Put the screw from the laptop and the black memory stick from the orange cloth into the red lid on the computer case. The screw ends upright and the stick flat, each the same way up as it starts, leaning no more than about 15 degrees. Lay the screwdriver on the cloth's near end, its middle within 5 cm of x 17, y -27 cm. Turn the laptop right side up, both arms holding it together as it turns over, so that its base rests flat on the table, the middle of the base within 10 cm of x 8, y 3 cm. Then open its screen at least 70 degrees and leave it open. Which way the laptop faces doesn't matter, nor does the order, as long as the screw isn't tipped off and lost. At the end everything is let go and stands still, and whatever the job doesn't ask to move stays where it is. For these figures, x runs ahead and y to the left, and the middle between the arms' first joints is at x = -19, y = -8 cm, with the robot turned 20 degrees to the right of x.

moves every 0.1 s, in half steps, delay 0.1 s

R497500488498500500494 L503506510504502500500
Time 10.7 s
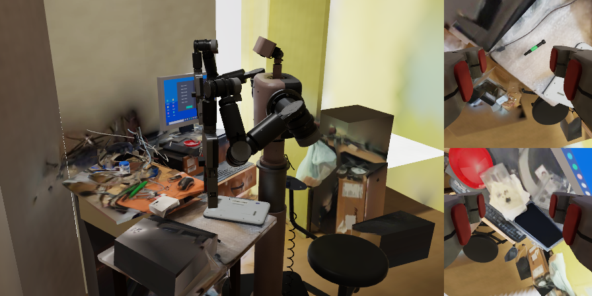C520 R473655797504600501490500599105e489600822 L491670586500600502488498599105e518617566

R496504481 L508512517510504499500
R496504479498498498505 L510514519512504499500e524502466
R496504477e506478517 L510512521512504499500e528496459
R496504477498498500500e508474523 L512512515510504497500
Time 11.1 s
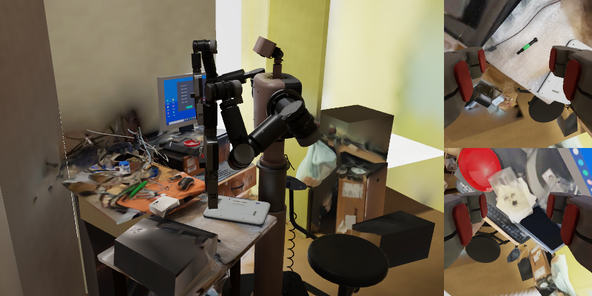C520 R471655791504600498489502599101e489600820 L492672590500600510491491599106e521618563

R497504492 L507510513508502499500
R497504488500498498496 L507510513508502501500
R496504479498498498495 L510512519510504499500e521504476
R496504477e500488500 L510512521510504499500e523504476
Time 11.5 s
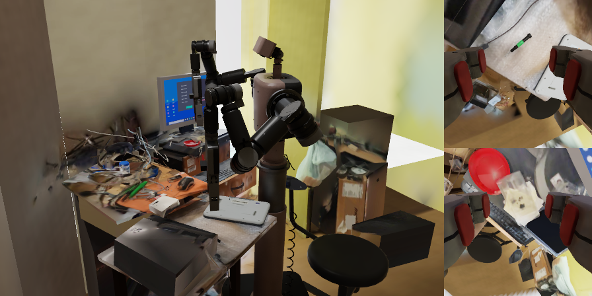C520 R470655788504600498488503599094e489597822 L494674593501599515493485599106e523620561

R496504479500498500500e500488500 L510512515510502499500
R494504481500496500500 L510512519512504499500
R497504486 L508510515508502499500
R498504484498498498496 L508510515508502499500
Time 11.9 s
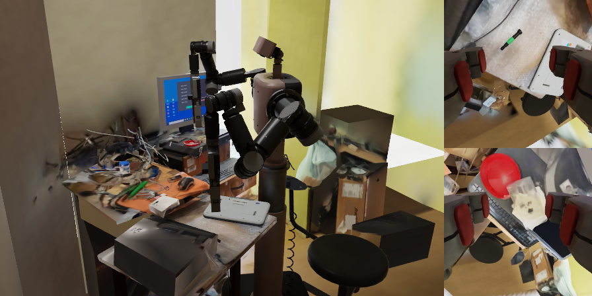C520 R468656782504600496486505599095e489595820 L496678599502597524496476597106e527623557

R496506479 L508512519510504499500
R496506479 L510512519512504499500
R496504477498498500500 L510512519512504499500
R496504477 L510512521510504499500
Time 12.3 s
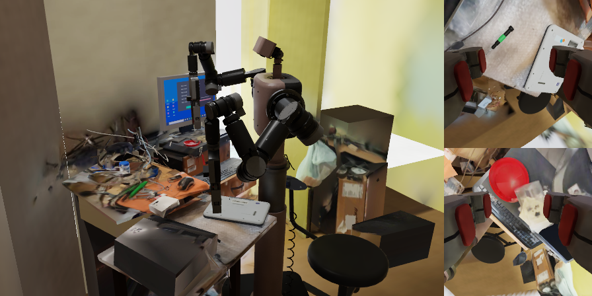C520 R467656777504600494485506599089e488595816 L497680603504595532499468595106e530627557

R497504486 L508510515508502499500
R497504486500498500496 L506510515508502499500
R496504479498496500495 L508512519510504499500
R496506477 L510512521512504499500
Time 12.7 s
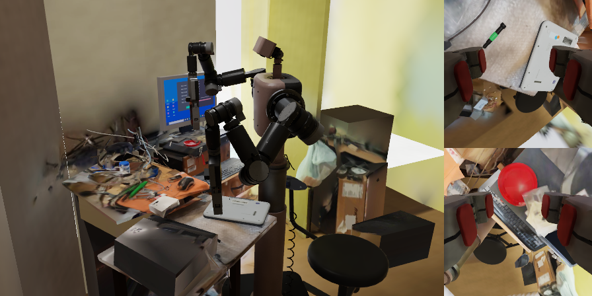C520 R466656772503600493484507598083e487595814 L498683606505593537501463593106e532631557

R496506479500498500500 L510512521512504499500
R496504479 L510512521510504499500
R498504484500498500500 L508508515508502499500
R498506484500498500496 L508508515508502499500
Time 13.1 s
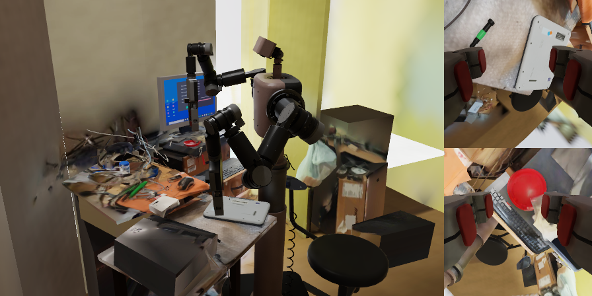C520 R464657766503600492482509598083e486595810 L500686611507589545504455589106e535636558

R496506481500498500500 L508512519510504499500
R496504479498496500500 L508514521512504499500
R496506477 L510512521512504499500
R496506477500498500500 L510512519510504497500
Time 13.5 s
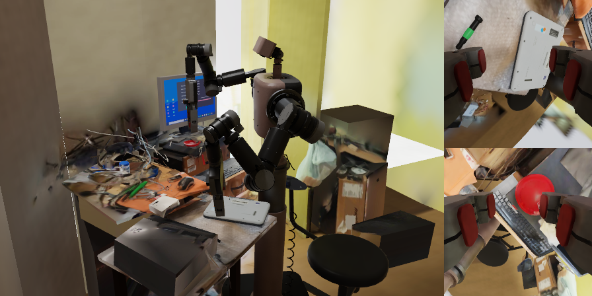C520 R463657761502599490480510597077e486595807 L502689616509585552507447585106e537640559

R497504486 L506508515508502499500
R497506486500498502500 L506508515510502499500
R496508479 L510512519510504499500
R494506477500496500500 L510512521510504499500
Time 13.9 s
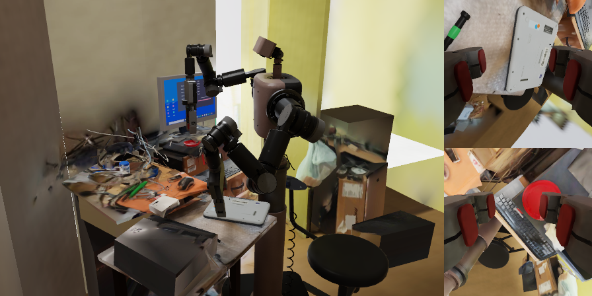C520 R461657756500599489478511597077e485595804 L503691620511581558509441580106e540643561

R496508479 L508512521512504499500
R496508479500498502500 L508512521512504499500
R497506486 L506508515508502499500
R497506486500498500493 L508508515508502499500
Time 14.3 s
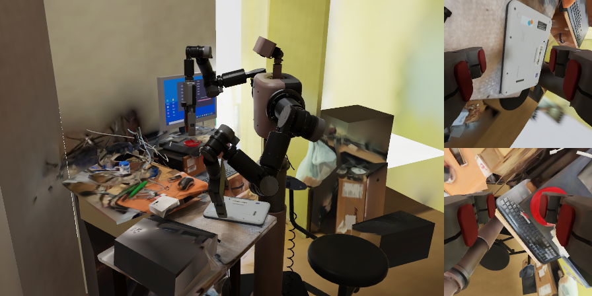C520 R460658751499599489476511597077e485595801 L505694625513576564511435575106e542647563

R496508481500498500493 L508510519510504499500
R496510479500498500500 L508512521510504499500
R496510479500498500500 L510512521512504499500
R496510479500496502500 L510512521512504499500
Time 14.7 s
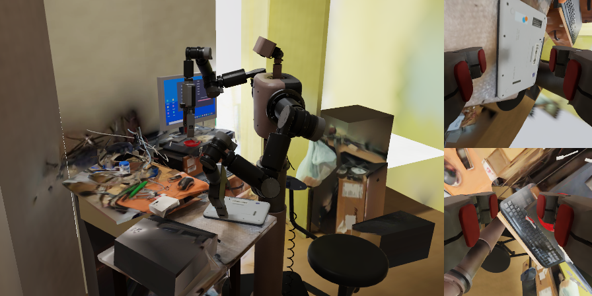C520 R459659746498599487475512596069e485595798 L506697629516571569513429570106e543649565

R498508484 L506508517508502499500
R497510486 L505510515506502499500
R496512481502498500500 L506516515506502499500
R496514479502496502500 L506516515506502499500
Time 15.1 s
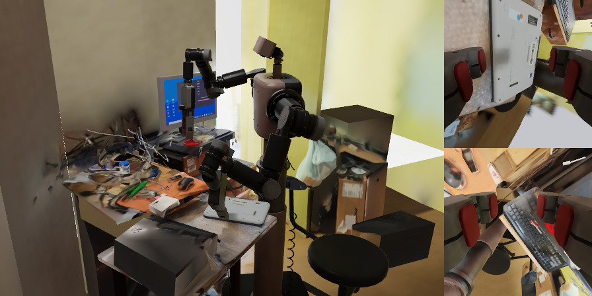C520 R457661741497599487473512596069e485595795 L507700633517566573514425565106e545652567

R496514479 L506516515506502499500
R496512481500498502500 L506516515506502499500
R499510488 L505512511
R499512488502498500496 L503510508504500500500
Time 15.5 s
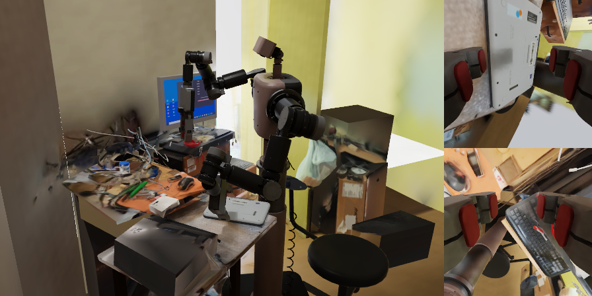C520 R456663736495599487471511595069e485595791 L509704636519563575515422561106e546654568

R496514481502496500500 L503512508
R496516481502496502500 L503514506
R496516481 L503516506
R496516481500498502500 L503514506
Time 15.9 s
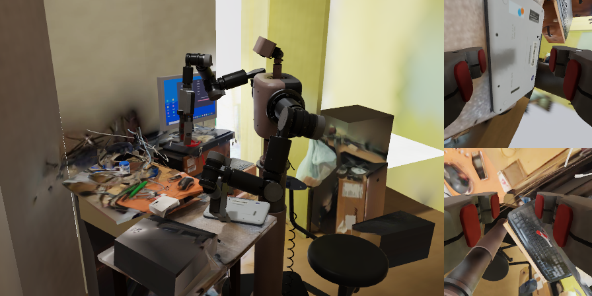C520 R455665731494599487469511594063e486596788 L509708638519562576515422560106e547655570

R499512488 L502508504
R499514488502498500500 L502502504
R496516483502496502500 L502498504
R496516481 L502498504
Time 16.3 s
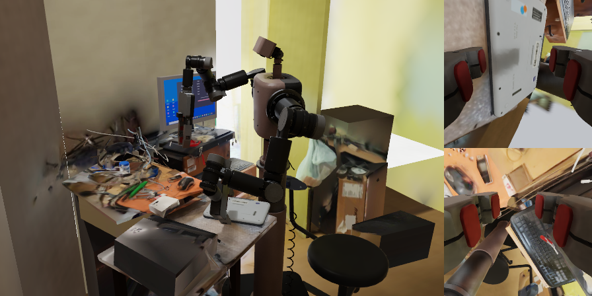C520 R454667726492599486467510594063e486597785 L510710639519562576515421560106e548656571

R496518481502498502500e504518476 L502496504
R498518482502496502500e504522476 L502496504
R501514486 L500498504
R499514488500498500500 L502498504
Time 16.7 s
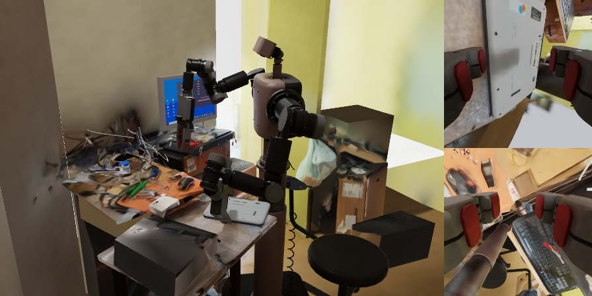C520 R452670722490599486464509593063e487600781 L510710641519562576515421560106e548657571

R496518483500498502500 L502496504
R496520483502496502500 L502496504
R498518484502496502500 L502496504
R498518482502496502500 L502498504
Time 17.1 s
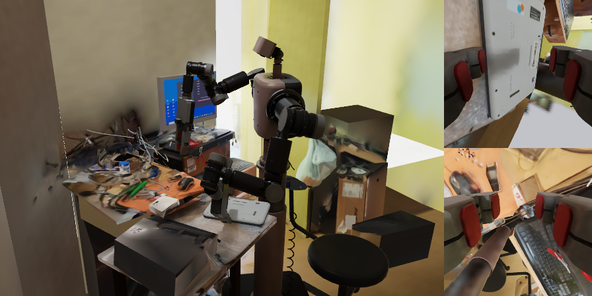C520 R451672717488598486462509592063e487601778 L510710642519562576515421560106e549657572

R497514488e506516483 L500498504
R497514490502498502500e506520485 L502496504
R500518482500496504500 L501496506
R498520482 L501496508
